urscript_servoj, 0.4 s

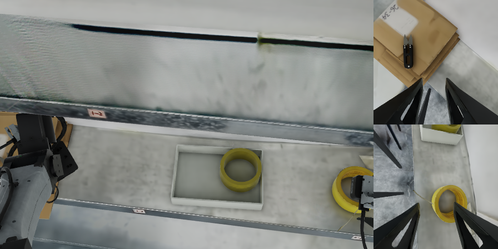R joints -24 103 67 -51 -34 -112, 335 -278 76, 27 49 -83, 96 -9 26, 64. L joints 18 91 58 -27 -12 -19, 352 379 99, 39 35 -85, 64 -77 -1, 44. Camera -5 10 899, 52 9 -85, 10 -99 -5
servoj([-0.4202, 1.8044, 1.1773, -0.8915, -0.5885, -1.9516]) # right
rq_move(90) # right
servoj([0.3056, 1.5916, 1.0105, -0.4736, -0.2112, -0.3314]) # left
rq_move(141) # left

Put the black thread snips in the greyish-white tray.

rq_move(89) # right
servoj([0.4595, 1.6488, 1.0832, -0.4698, -0.1413, -0.2174]) # left
rq_move(140) # left
